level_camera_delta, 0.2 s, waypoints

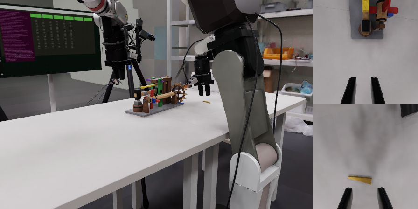R 268 271 1368, 10 98 -16, -56 18 81, 40. L -160 133 1053, 8 99 10, 76 0 -65, 22. Camera 316, 0 24 97, 100 0 0

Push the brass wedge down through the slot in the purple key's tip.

R499500499500532492501 L499499500500500500499
